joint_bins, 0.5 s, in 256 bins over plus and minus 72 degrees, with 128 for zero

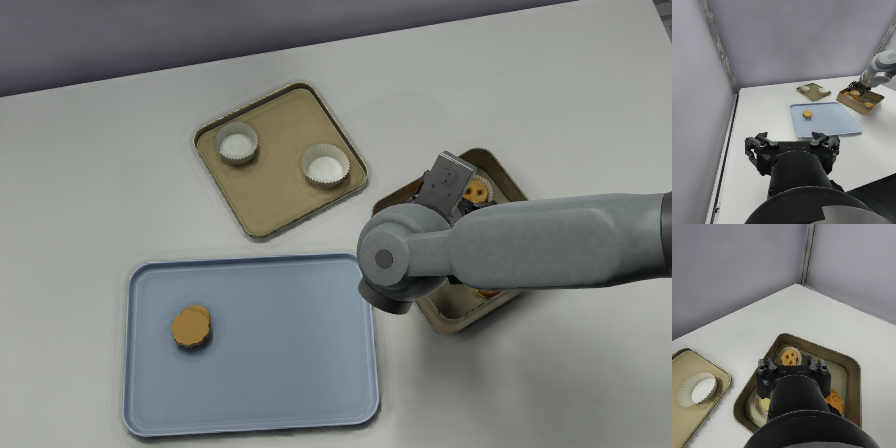R joints 9 72 -87 80 136 36 78, 585 -190 33, 50 -49 -72, -70 -72 0, 63. L joints 129 -72 -74 -136 -28 32 31, 296 346 164, 78 -20 -60, -25 -97 1, 102. Camera 142 79 1005, 40 -8 -91, -20 -98 0

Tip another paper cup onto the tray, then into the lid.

128 128 128 128 128 128 128 134 128 128 128 128 128 128 128 255
